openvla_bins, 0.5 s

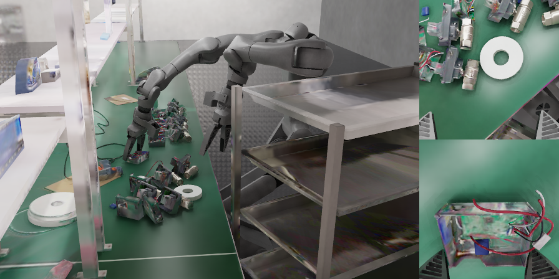R -359 68 2118, -30 82 48, -47 31 -83, 95. L 11 41 1652, -29 91 28, 57 -7 82, 119. Camera 815, 0 -94 -34

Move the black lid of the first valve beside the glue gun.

128 129 128 129 129 128 239 128 128 128 128 128 128 253
